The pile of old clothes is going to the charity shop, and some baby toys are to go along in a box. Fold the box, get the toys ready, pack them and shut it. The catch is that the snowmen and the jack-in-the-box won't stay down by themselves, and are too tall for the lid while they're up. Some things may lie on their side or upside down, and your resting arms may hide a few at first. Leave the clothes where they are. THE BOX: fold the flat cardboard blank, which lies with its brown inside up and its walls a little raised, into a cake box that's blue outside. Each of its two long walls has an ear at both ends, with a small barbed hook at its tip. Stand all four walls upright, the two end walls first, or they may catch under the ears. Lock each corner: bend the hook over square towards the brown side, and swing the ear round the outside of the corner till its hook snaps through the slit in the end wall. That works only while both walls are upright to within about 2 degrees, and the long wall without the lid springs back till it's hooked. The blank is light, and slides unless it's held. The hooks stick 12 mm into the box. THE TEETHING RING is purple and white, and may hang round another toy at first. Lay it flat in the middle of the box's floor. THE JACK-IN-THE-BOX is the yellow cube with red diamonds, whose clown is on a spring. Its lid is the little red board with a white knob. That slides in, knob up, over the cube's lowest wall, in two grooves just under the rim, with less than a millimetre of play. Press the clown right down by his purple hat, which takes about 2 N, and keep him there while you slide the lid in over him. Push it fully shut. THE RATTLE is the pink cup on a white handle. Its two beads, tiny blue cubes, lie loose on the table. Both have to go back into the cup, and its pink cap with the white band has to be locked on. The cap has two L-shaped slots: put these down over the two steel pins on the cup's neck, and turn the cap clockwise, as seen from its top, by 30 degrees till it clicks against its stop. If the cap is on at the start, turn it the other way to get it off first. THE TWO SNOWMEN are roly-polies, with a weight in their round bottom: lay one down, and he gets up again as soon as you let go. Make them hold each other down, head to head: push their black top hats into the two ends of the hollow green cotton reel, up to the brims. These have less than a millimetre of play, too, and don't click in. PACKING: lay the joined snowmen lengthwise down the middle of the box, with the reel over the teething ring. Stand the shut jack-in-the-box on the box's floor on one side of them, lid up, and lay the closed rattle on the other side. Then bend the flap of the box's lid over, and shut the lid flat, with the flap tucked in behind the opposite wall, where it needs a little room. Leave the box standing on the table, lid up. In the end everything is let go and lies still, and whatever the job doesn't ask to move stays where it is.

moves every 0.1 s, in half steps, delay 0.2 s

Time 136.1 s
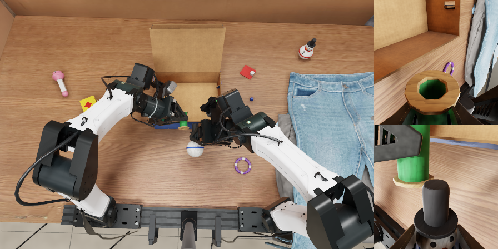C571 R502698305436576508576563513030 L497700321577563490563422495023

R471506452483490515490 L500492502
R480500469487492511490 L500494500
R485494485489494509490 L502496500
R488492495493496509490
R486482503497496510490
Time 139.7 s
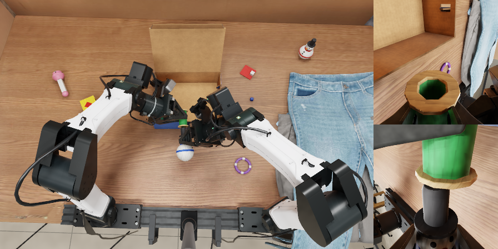C571 R495697303429570495569571511030 L497698321578561490561421496023

R500504502
hold
hold
hold
R500502502
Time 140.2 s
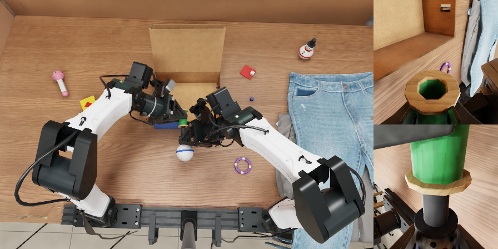C571 R495699303429570494570571509030 L497698321578561490561421496023

R500502502500502500490
R500502506
R501500510
R501500514
R499498516
R499498514
R499500514
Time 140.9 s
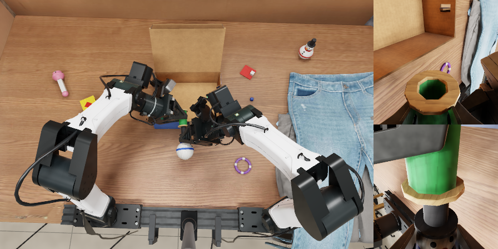C571 R495699305429570494570571508030 L497698322578561490561421496023

R501500508
hold
hold
hold
hold
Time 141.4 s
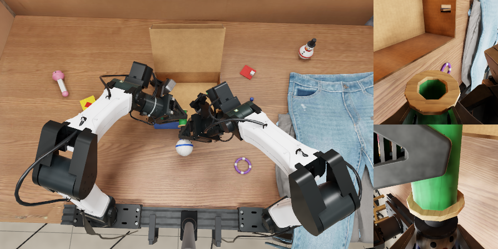C571 R495698307429570495570571507030 L497698322578562491562421496023

R500502506
R501500510
R499500514
R499500516
R499500516
R501500516
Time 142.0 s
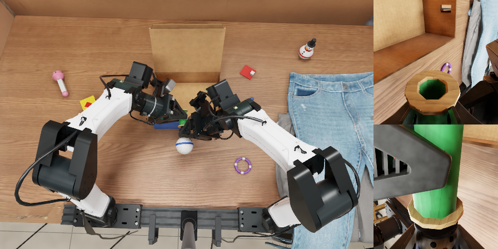C571 R495698309429570495570571508030 L497698322578562491562421496023

R501500514
R501500514
R501500514
R501500514
R503500512
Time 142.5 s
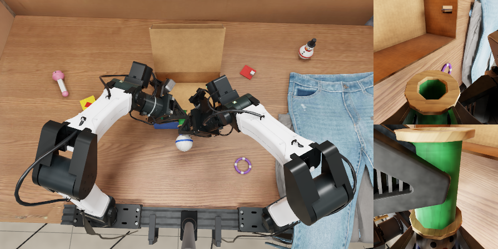C571 R495698310429570493569572508030 L496698322578562491562422497023

R503500512
R503500512
R503500512504504498490
R503500512
R503502510
R503502510
R503502510
R503502508
R505502508 L500500496
R504502506 L500500494
R504502506 L500500494
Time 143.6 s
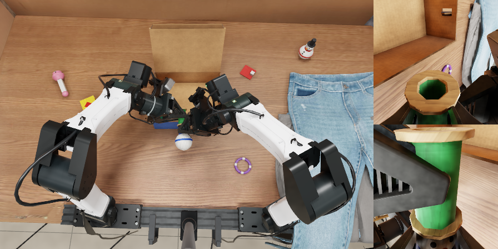C571 R494698311429570493569572509030 L496698323578562492562421496023

R504502506 L500500496
R502500504 L502500496
R502500504 L502500496
R502500504 L500500496
R502500504 L500500496
R502500504 L502500496
R502500504 L502500496
R502500504
L502500496
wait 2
R502500506 L500500496
R503498510502500500490 L500500496
R503496516 L500500496
R501496520502498500490 L500500496
R502496524 L500502496
R502494526 L502502494
R504494524 L503502492
R503496522 L503504490
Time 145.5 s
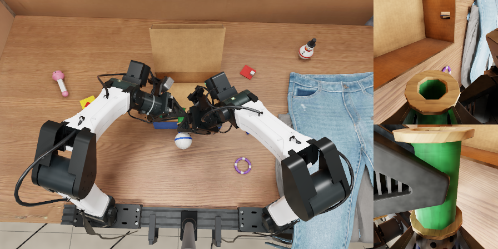C571 R494698312429570492570571509030 L496698324579561493561421496023

R503496520 L503504488
R503496520 L503504488
R503496518 L503504488
R503496518 L503504488
R503496518 L503504488
R505496518 L503504488
R503496518 L503504488
R503496518 L503504488
R503496518 L503504488
R503496518 L503504488
R503496518 L503504488
R503496518 L503504488
R503496518 L503504488
R503496518 L503504488
R503496518 L503504488
R504500500 L503504488
R505504482 L503504488
R505506482 L503504488
R507504482 L503504486
R507504482498498500527 L503504486
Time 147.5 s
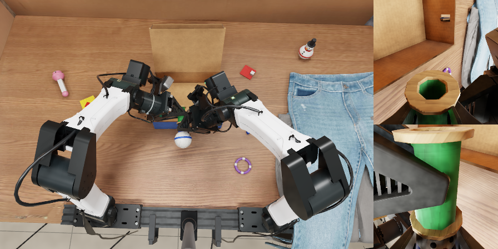C571 R494698313429570493569571510030 L496698324579561494561421495023

R505506482500498500527 L503504488
R504506476496496500517 L502504494
R496500470496492504500
R494502470496492504500
R494504472494492504500
